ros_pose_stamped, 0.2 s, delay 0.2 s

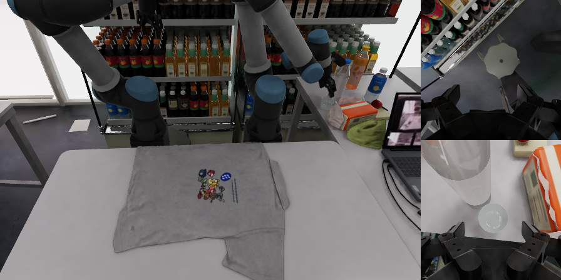R 174 -568 100, 6 -42 -91, -99 -15 1, 84. L 322 250 304, -4 0 -100, -65 -76 3, 85. Camera -923 15 738, 76 -3 -65, -2 -100 1
right_pose: {position: {x: 0.1738, y: -0.5675, z: 0.1000}, orientation: {x: 0.742, y: -0.634, z: 0.161, w: 0.143}}
right_gripper: {position: 0.0845}
left_pose: {position: {x: 0.3218, y: 0.2497, z: 0.3037}, orientation: {x: 0.938, y: -0.345, z: -0.017, w: 0.007}}
left_gripper: {position: 0.0850}

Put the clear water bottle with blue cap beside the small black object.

right_pose: {position: {x: 0.1776, y: -0.5694, z: 0.1090}, orientation: {x: 0.736, y: -0.643, z: 0.165, w: 0.138}}
right_gripper: {position: 0.0847}
